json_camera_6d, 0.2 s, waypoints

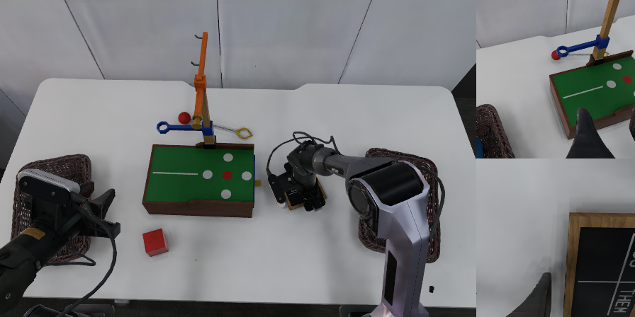R 184 91 939, 17 42 89, -34 -82 46, 96. L -253 61 607, 26 -45 85, 95 28 -14, 35. Camera 884, 1 -48 -88
{"right": {"position": [0.184, 0.091, 0.939], "rotation": [-0.926, 0.378, -0.004, -0.338, -0.823, 0.457], "gripper": 0.096}, "left": {"position": [-0.253, 0.061, 0.607], "rotation": [0.174, -0.845, -0.506, 0.949, 0.282, -0.145], "gripper": 0.035}}

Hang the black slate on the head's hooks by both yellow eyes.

{"right": {"position": [0.187, 0.091, 0.941], "rotation": [-0.936, 0.353, 0.003, -0.313, -0.833, 0.455], "gripper": 0.041}, "left": {"position": [-0.253, 0.061, 0.608], "rotation": [0.178, -0.851, -0.494, 0.950, 0.279, -0.138], "gripper": 0.036}}
